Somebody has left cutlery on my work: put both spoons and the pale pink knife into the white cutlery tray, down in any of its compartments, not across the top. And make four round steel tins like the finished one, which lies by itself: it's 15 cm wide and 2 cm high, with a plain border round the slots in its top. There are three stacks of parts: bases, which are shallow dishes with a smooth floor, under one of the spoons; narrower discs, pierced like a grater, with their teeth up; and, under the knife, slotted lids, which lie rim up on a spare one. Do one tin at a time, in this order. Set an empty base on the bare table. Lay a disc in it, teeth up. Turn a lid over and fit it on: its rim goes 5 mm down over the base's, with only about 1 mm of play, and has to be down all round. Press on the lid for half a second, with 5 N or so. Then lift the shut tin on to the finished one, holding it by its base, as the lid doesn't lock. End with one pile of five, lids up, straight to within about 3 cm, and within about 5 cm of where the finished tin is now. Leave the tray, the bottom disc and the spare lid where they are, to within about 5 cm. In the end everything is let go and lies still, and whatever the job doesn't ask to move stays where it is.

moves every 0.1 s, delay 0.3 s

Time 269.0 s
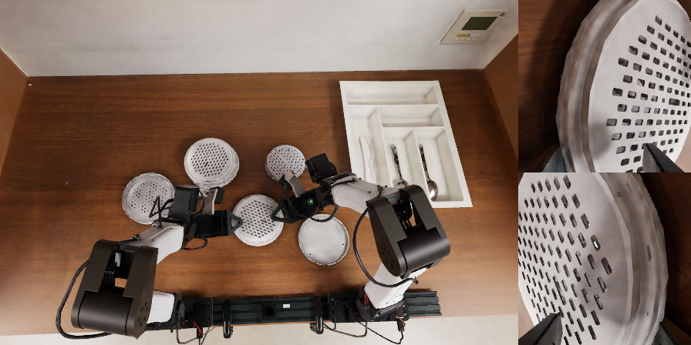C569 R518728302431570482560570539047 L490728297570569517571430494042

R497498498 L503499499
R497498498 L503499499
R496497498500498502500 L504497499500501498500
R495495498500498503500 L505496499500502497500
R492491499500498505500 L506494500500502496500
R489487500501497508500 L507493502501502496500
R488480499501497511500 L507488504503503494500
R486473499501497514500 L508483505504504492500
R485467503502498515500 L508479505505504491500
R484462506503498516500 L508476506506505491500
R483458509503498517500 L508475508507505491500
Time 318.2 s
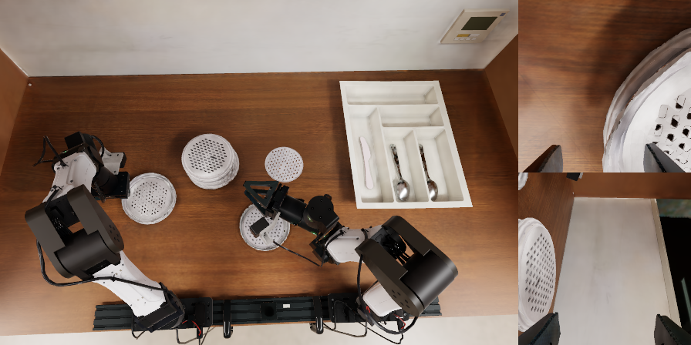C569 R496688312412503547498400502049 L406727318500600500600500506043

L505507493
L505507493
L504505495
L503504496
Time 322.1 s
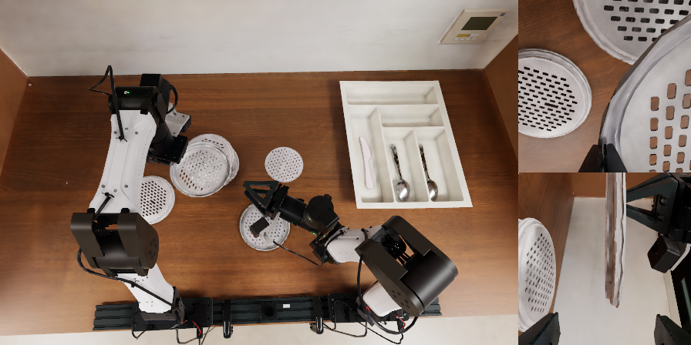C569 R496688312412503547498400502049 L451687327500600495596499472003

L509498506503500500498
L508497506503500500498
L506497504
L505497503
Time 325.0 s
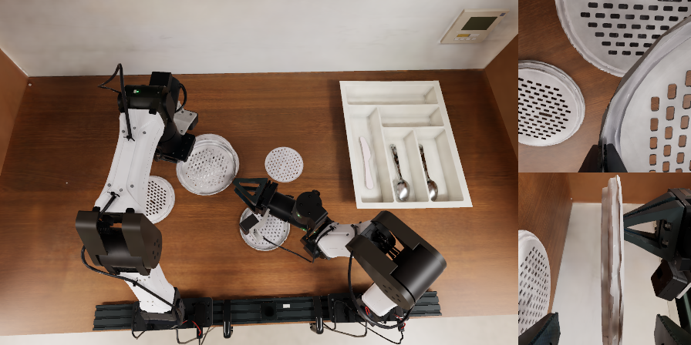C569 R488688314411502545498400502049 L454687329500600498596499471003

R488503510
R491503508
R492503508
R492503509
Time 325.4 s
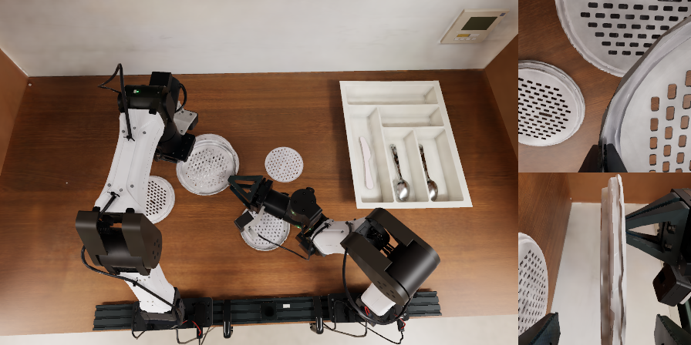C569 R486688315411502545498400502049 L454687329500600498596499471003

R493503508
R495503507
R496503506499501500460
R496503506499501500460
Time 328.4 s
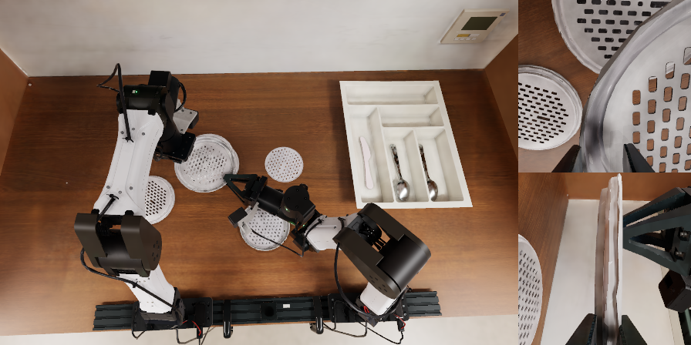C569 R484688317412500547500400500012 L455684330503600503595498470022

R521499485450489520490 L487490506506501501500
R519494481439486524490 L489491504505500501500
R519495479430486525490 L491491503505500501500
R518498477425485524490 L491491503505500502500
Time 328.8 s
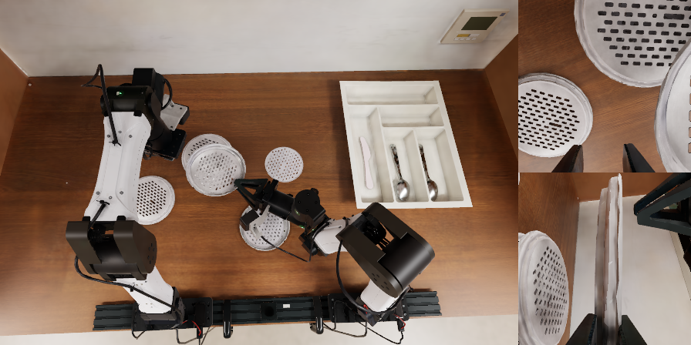C569 R491691316411504545508403525012 L451683331505600507596497471022

R519500476421486521490 L494495499504498502500
R519502475419487518490 L497499495503497502500
R519501474421490515490 L505508485501494501500
R517500474424491512490 L512516479499492501500
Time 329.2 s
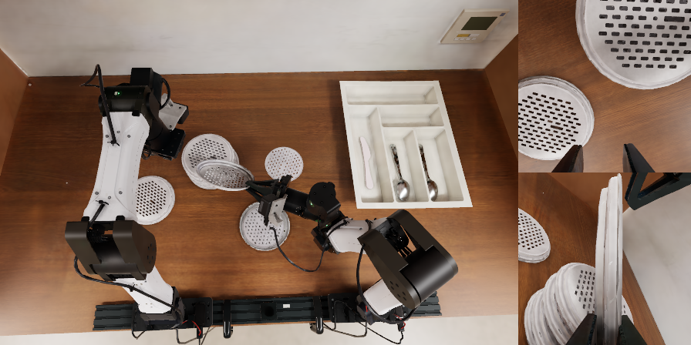C569 R498691313406510533523445581012 L451683332505599508595497470022

R518500475424494508490 L519523472498489501500
R518498478424496505490 L523527469497487501500
R518491482427500502490 L523529467497485501478
R517488485431502500490 L523530467497483502478
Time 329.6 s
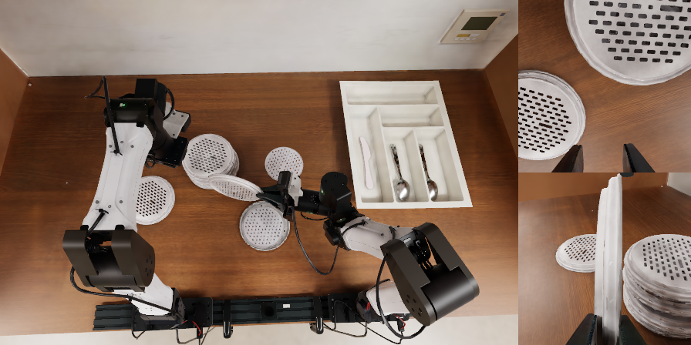C569 R505696307404522517523525594012 L455689326506600507596496474022

R517490486437505496490 L522529468497483502495
R516494489442507493490 L521529469497483503500
R513501494460505493490 L520530469498482504500
R510510498474503494490 L521531468498482504500
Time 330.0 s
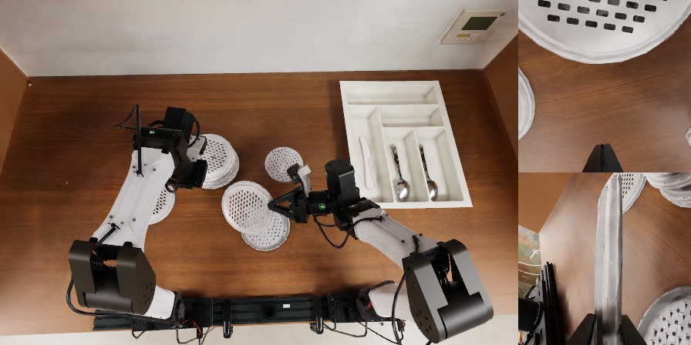C569 R512700301408538498534585541012 L465700314507600503599494484000

R506516499487501498490 L520530469498482505500
R503517500495500500490 L519529471498482505500
R501512500 L515525475499483505500
R501510497 L512522479500484505500
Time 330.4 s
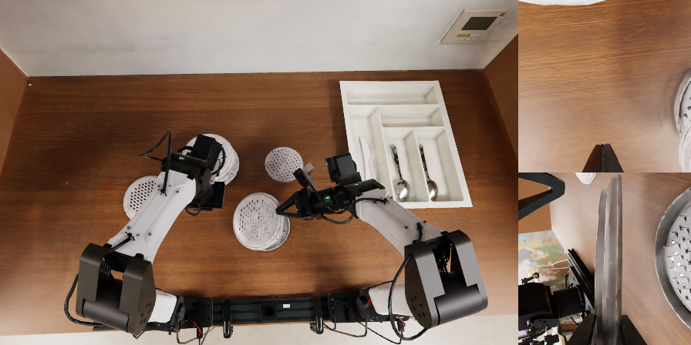C569 R517704298412545487545589504012 L475711303505600499600495496000

R501507495498499502490 L506515486501487505500
R502505493497499502490 L503511491502489505500
R502504493497499502490 L498506497502492504500
R502503493497500502490 L495504500502494504500
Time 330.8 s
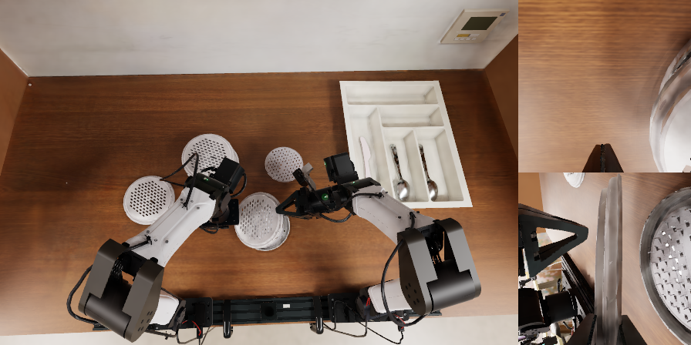C569 R516706300412546488545589506012 L482719294503600496600497507000

R502503493496500502490 L494502502502496504500
R502502492496500502490 L494502502502497504500
R501500494497500502490 L494502502502498504500
R500499495497499502490 L494502502502498504500
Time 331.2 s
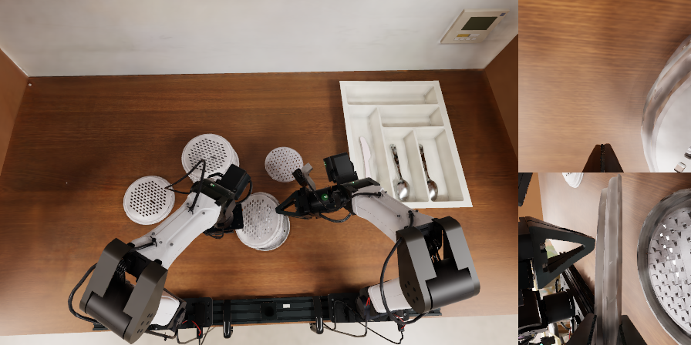C569 R517707300412546488546589506012 L483720293503600496599498512000

R499498497 L495502502502499503500
R499498499 L497501501
R499498500
hold
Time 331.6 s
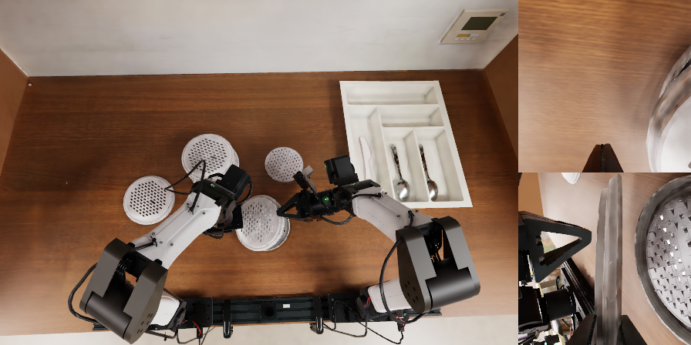C569 R517708298412545487545589503012 L482720293500600497599500514000

hold
hold
hold
R500502502 L502503501
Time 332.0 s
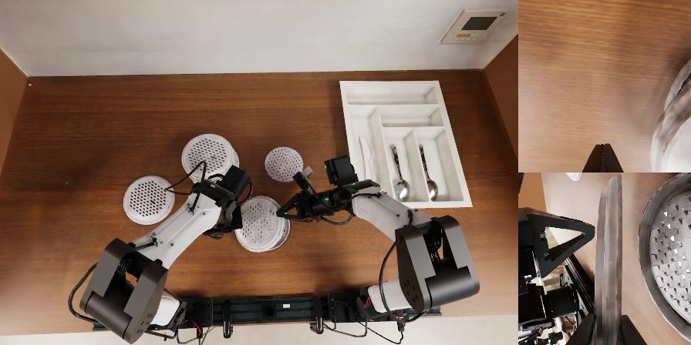C569 R517707298411544486544590503012 L481720293499600498599501514000

R500505502 L503506501
R501511504 L505514500
R501515505 L506521498
R502516504 L506524497497500501500
R501515502 L505524496496499502500
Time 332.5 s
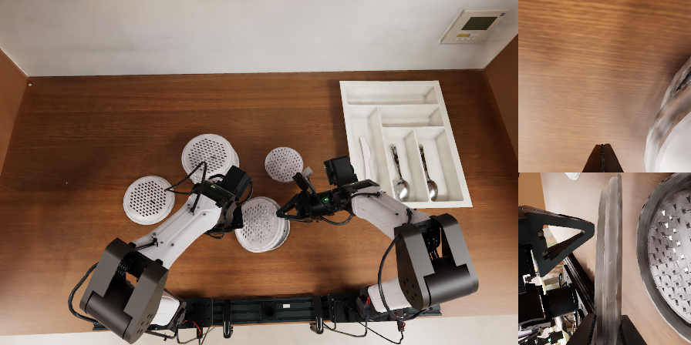C569 R517709299411544486544590503012 L482721295501600501599499514000

R501511500 L505520497496499502500
R501509498 L506517497497499501500
R501506498 L504514497497500501500
R501504498 L503512496497500501500
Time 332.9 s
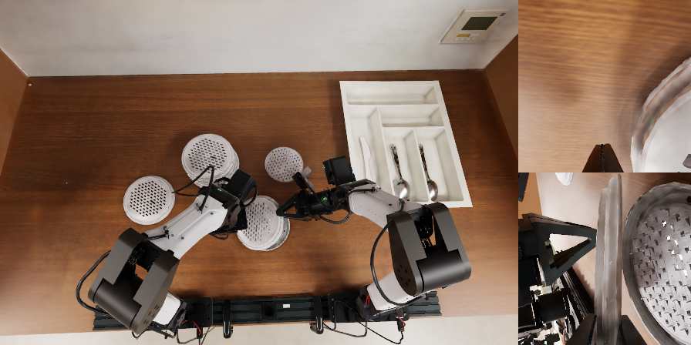C569 R517713300411544486544590504012 L485728295501600500599499514000

R501503498500500500540 L501509496497500502500
R501504498500500500540 L500507496497499501500
R500505498500500500540 L499506497
R500506498500501500540 L499506497
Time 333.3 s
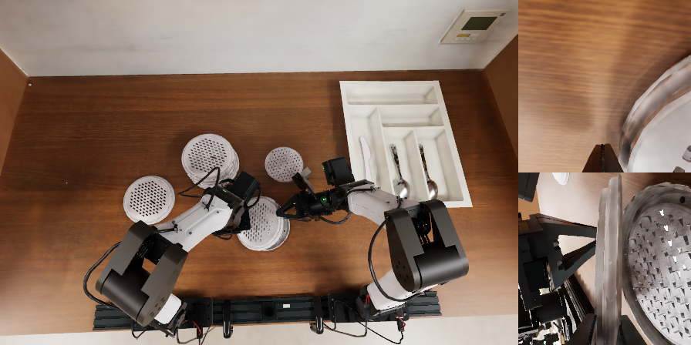C569 R517714300411544486544590504024 L487730295501600500599499514000

R500506498499501499536 L499506497
R500506498498501499516 L499506497
R499506498 L499505498
R499506497 L500503499
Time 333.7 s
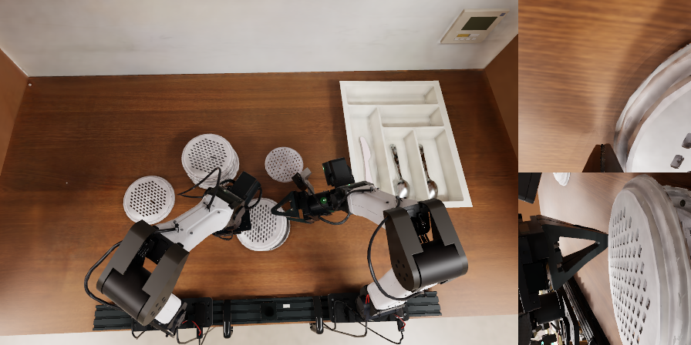C569 R517715300411543487543590506091 L486730295500600500599500514000

R499505497497500499500
R499505497497500499500
R501504498
R504502499
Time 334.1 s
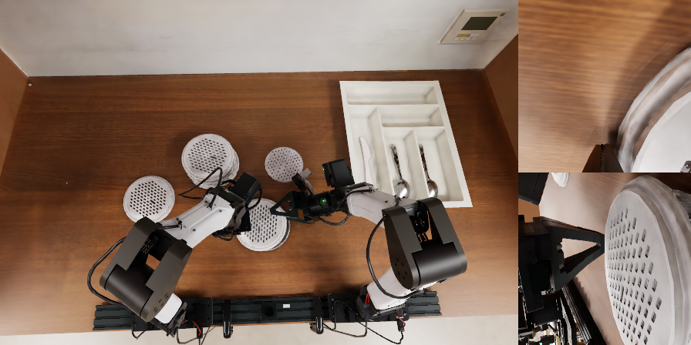C569 R517716300411543487543590506093 L486731294499600498599501514000

R511500500
R516499503
R520500507508497497460 L502500500
R521501510513494495460 L504500501
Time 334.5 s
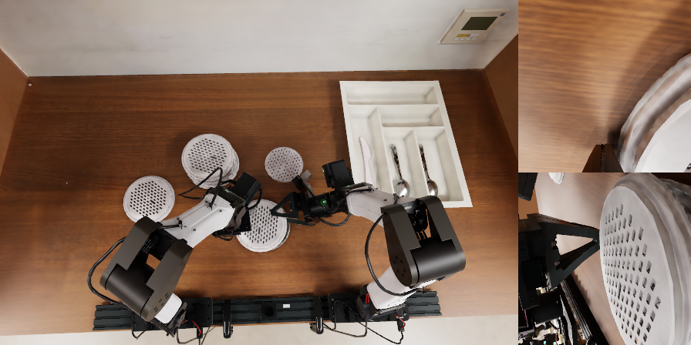C569 R519717298411544485544590500093 L486731294499600498599501514000

R523506509519490491475 L508499502
R525512508522487488493 L513499503
R527515506523485485500 L517497505
R529517506524484483500 L518495507
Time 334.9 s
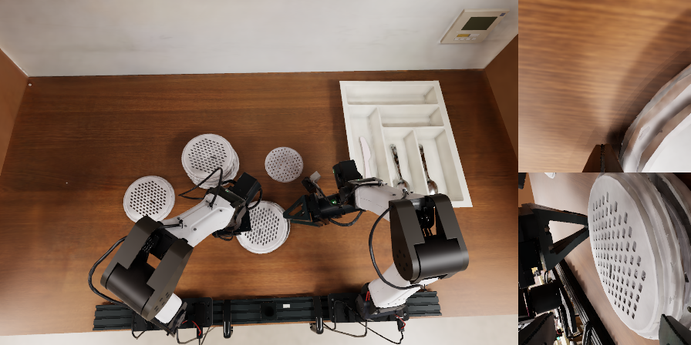C569 R526717298413546484547588503050 L486732294499600497599502515000

R525515506521487485500 L515495506
R520512506517489487500 L511495505
R513506506512492491500 L508496505
R508502505508495494500 L506495505
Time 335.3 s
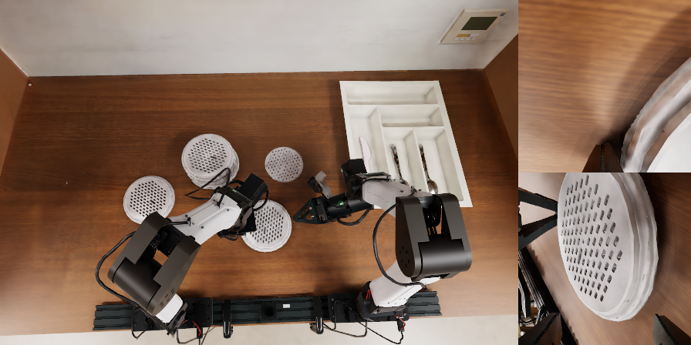C569 R533721298421559483555580524048 L490733294499600497599502514000

R506499506506497496500 L504494504
R504498506504499496500 L503492504
R504498507504499497500 L500486504
R503497507504500497500 L498481504
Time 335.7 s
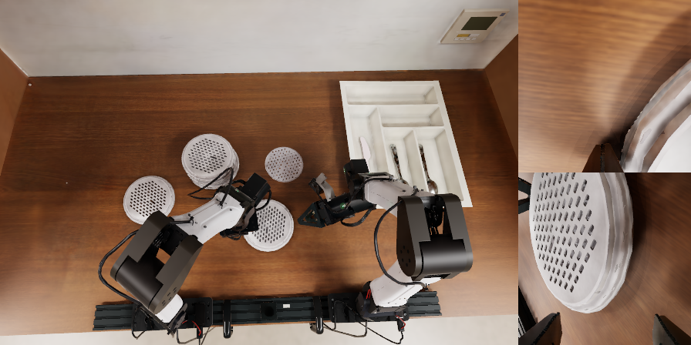C569 R536723298425564483557575533048 L491733294499600497599502515000

R502497506503500497500 L503472506503501498500
R501497504 L509465510505501497500
R501498503 L522468514505501497500
L531474514505501497500
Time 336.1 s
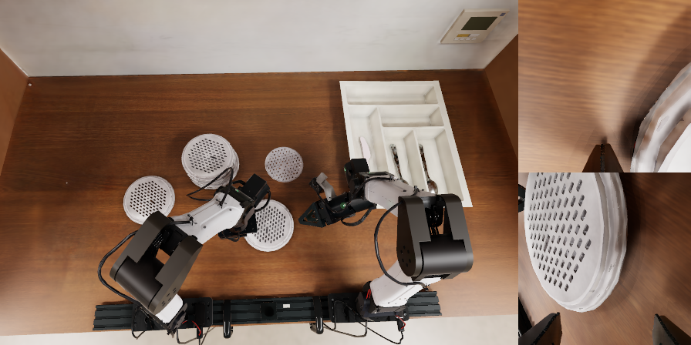C569 R536723299427566484558573535048 L489731292496600494599505515000

L539483511504501497500
L537493507
L530498505
L525499505
